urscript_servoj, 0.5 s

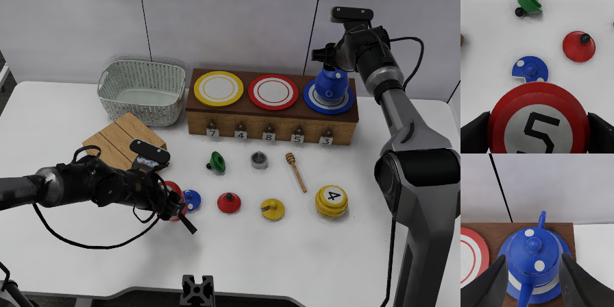R joints 12 116 -110 -12 44 15, 562 -229 245, 69 1 -72, 1 -100 0, 39. L joints -32 82 -38 1 18 -7, 263 114 120, 42 -32 -85, -50 -86 8, 70. Camera -205 -59 891, 61 5 -79, 9 -100 0
servoj([0.2061, 2.0308, -1.9148, -0.2051, 0.7702, 0.2661]) # right
rq_move(156) # right
servoj([-0.5623, 1.4260, -0.6664, 0.0131, 0.3219, -0.1272]) # left
rq_move(77) # left

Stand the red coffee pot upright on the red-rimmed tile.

servoj([0.1921, 1.7246, -1.6165, 0.2435, 0.9607, 0.3940]) # right
rq_move(58) # right
servoj([-0.6626, 1.7520, -0.7799, -0.0383, -0.5861, -0.2938]) # left
rq_move(183) # left
